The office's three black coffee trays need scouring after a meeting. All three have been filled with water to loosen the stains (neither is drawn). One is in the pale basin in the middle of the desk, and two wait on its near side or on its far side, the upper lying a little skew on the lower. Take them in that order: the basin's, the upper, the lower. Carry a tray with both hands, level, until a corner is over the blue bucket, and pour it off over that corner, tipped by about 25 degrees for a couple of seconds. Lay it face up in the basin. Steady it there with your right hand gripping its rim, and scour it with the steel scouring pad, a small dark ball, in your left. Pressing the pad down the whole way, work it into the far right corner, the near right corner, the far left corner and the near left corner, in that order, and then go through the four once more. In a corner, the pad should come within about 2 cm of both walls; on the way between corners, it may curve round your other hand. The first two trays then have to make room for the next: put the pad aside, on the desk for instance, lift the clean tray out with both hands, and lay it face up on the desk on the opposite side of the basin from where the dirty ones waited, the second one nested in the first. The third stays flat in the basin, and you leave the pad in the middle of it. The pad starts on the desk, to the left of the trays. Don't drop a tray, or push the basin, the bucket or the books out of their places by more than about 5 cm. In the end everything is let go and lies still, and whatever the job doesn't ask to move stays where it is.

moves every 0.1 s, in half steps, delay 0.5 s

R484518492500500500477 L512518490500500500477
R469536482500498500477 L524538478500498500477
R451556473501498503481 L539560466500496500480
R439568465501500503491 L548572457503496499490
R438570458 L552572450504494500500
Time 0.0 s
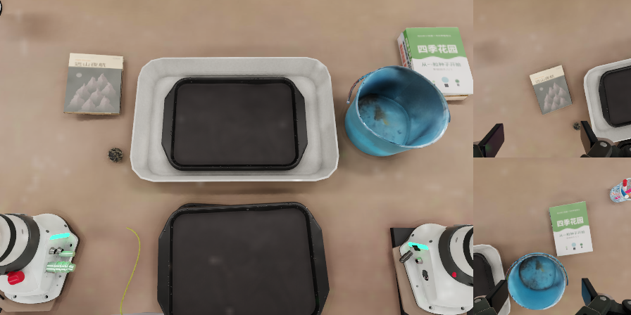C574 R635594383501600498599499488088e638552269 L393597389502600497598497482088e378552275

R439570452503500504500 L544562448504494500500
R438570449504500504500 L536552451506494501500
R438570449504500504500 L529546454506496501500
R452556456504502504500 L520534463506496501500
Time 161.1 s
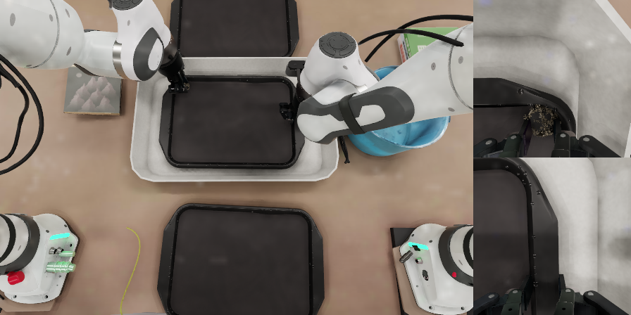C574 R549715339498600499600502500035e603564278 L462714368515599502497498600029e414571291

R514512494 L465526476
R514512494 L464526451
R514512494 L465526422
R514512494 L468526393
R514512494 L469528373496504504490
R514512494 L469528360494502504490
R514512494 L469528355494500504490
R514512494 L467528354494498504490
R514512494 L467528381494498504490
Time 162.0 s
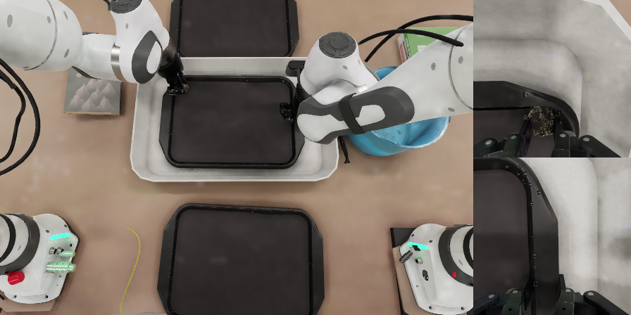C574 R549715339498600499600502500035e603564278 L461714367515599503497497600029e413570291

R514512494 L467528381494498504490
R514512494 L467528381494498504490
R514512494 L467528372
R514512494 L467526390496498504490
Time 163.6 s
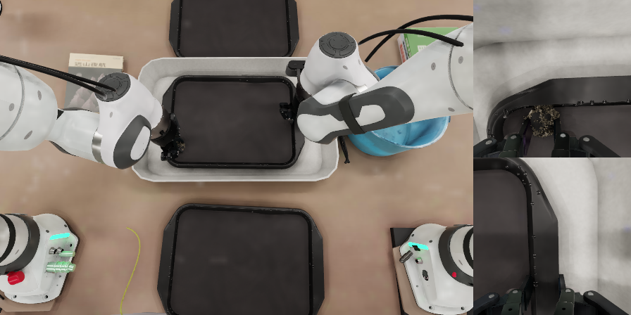C574 R549715339498600499600502500035e603564278 L462715317516599502500497600029e408558271

R514512494 L553526528496500498490
R514512494 L567526540
R514512494 L575528551495500497490
R514512494 L579530557495500497490
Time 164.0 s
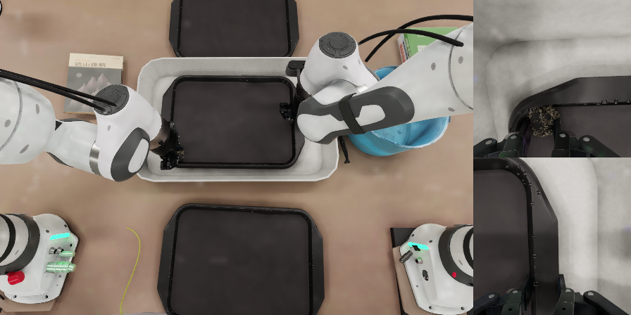C574 R549715339498600499600502500035e603564278 L462715312516599503500497600029e408557269

R514512494 L580530560496500496490
R514512494 L558532544
R514512494 L557532544
R514512494 L559532547496500498490
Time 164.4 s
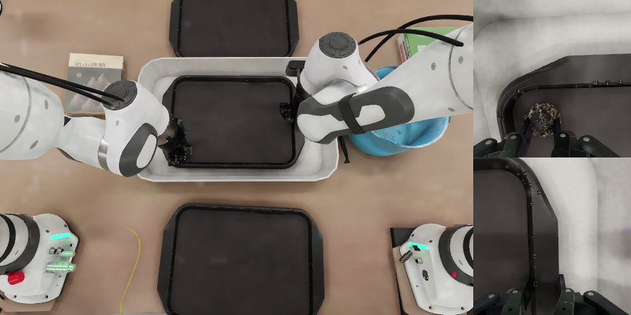C574 R549715339498600499600502500035e603564278 L469714316519598503500497600029e410558271

R514512494 L571530555
R514512494 L555532543
R514512494 L558534544496500498490
R514512494 L564534547496500498490
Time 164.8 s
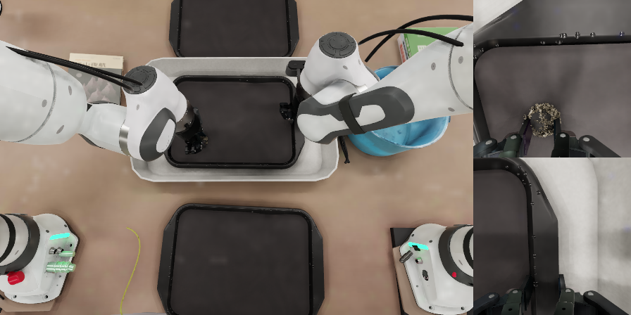C574 R549715339498600499600502500035e603564278 L479714323522598503499497600029e414562274

R514512494 L574532554496500496490
R514512494 L556534541
R514512494 L558534544
R514512494 L561534548496500498490
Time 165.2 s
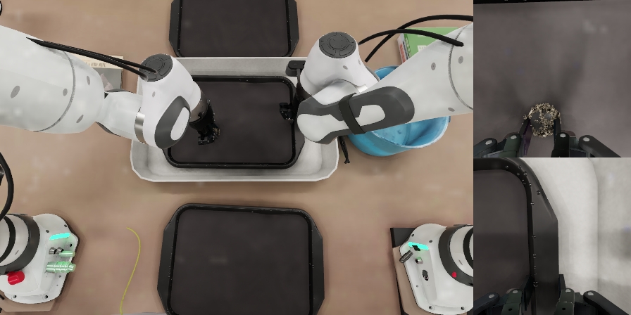C574 R549715339498600499600502500035e603564278 L488714331524597503499497600029e418566277

R514512494 L572534558496500496490
R514512494 L557536544
R514512494 L559536547
R514512494 L565536550496502498490
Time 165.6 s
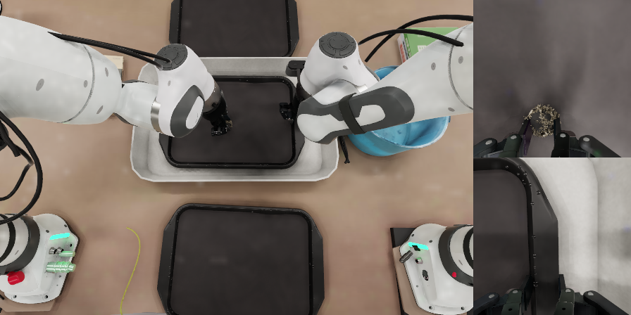C574 R549715339498600499600502500035e603564278 L497714337527596503499497600029e422570280

R514512494 L574536557497502496490
R514512494 L558538544
R514512494 L559538547496500498490
R514512494 L562538551495500497490
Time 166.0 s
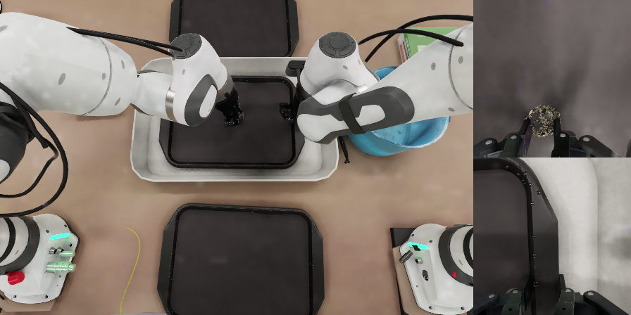C574 R549715339498600499600502500035e603564278 L506714344530595503499497600029e426575283

R514512494 L574536559496500496490
R514512494 L557538546
R514512494 L561540548
R514512494 L565540550497500496490
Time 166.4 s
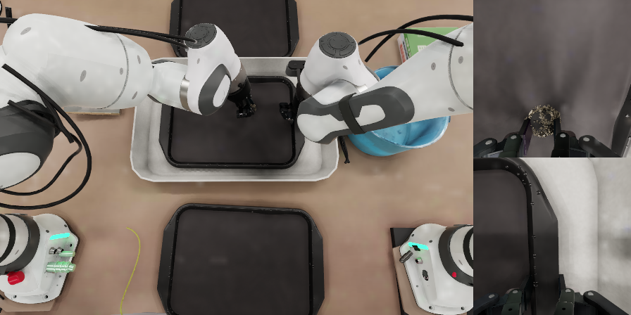C574 R549715339498600499600502500035e603564278 L515714351532595503499497600029e429581286

R514512494 L563538549
R514512494 L559540547497502496490
R514512494 L556540545
R514512494 L547540541
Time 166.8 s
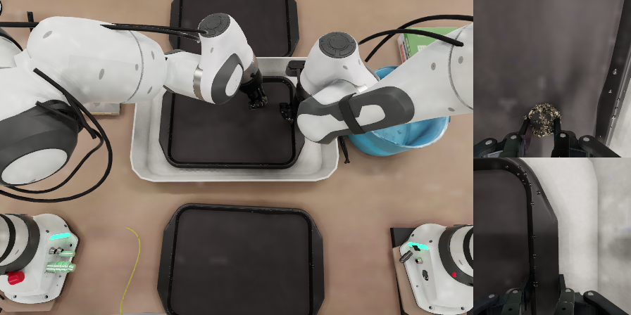C574 R549715339498600499600502500035e603564278 L524714357535594503499497600029e432588289

R514512494 L542540537
R514512494 L538540532
R514512494 L535540528
R514512494 L506540501
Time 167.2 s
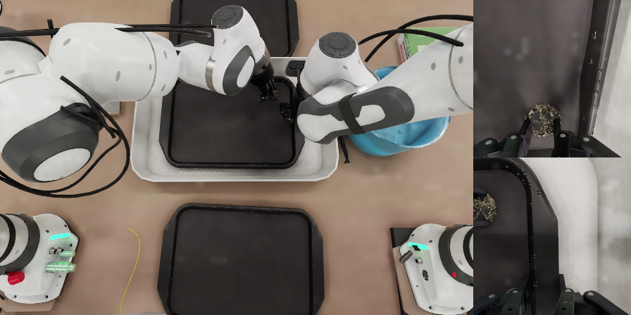C574 R549715339498600499600502500035e603564278 L533714363537593503499497600029e435595292

R514512494 L481540475
R514512494 L456540449
R514512494 L439538425
R514512494 L424538402
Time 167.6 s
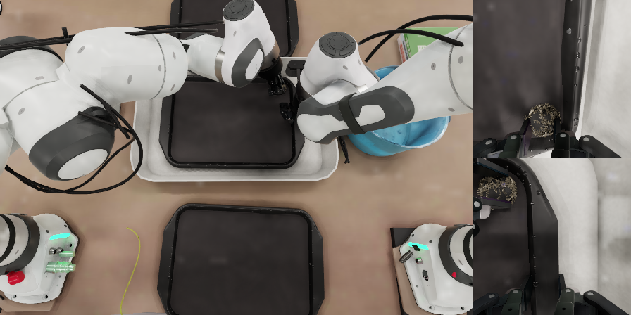C574 R549715339498600499600502500035e603564278 L539714368538593503499497600029e437602294

R514512494 L426538405493502505490
R514512494 L428540393492502507490
R514512494 L431540383492502507490
R514512494 L434540371493502505490
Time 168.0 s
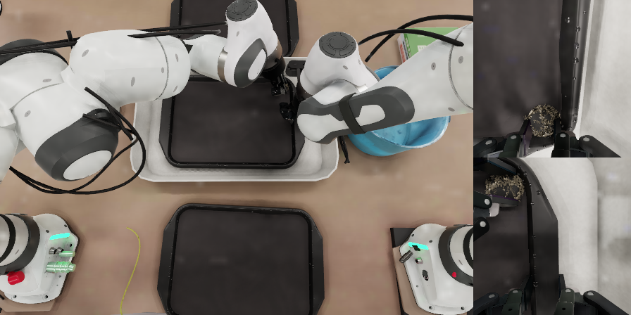C574 R549715339498600499600502500035e603564278 L540714368538592504499496600029e438602294

R514512494 L441540386493504505490
R514512494 L447540382495504506490
R514512494 L455540379495504506490
R514512494 L461540371496502504490
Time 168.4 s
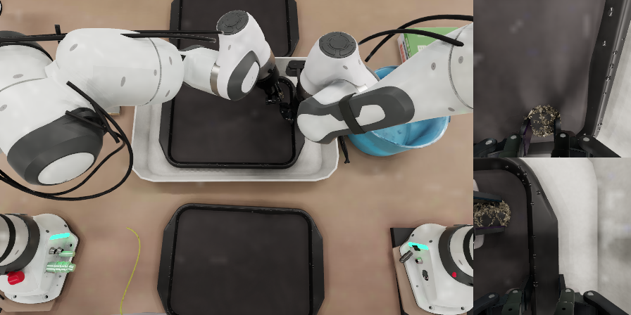C574 R549715339498600499600502500035e603564278 L536714360538592504498496600029e436595291

R514512494 L464540388496502504490
R514512494 L472542386494502504490
R514512494 L481542386493502505490
R514512494 L490542381494500504490
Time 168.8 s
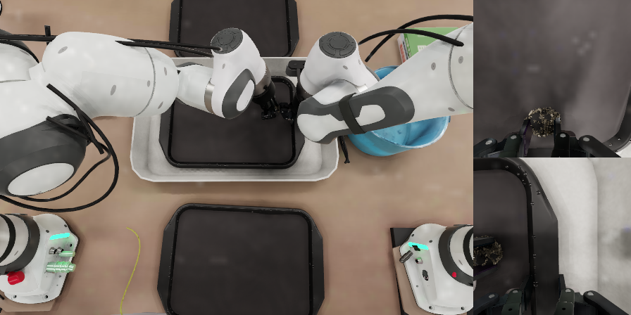C574 R549715339498600499600502500035e603564278 L533714348538592504498497600029e435588286

R514512494 L488542398494498504490
R514512494 L499542399496498504490
R514512494 L504542406496498504490
R514512494 L507542414496498504490
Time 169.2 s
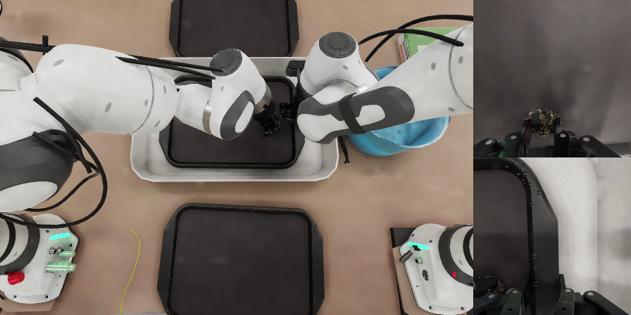C574 R549715339498600499600502500035e603564278 L533714335539592504499496600029e435584281

R514512494 L505542427496498504490
R514512494 L501544440497498505490
R514512494 L494544459497498505490
R514512494 L495544466497498505490
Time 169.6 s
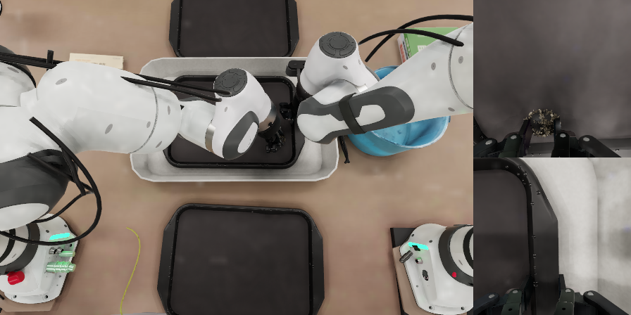C574 R549715339498600499600502500035e603564278 L537714324539592503500497600029e436583276

R514512494 L495542471
R514512494 L497542470
R514512494 L497542474
R514512494 L501542471
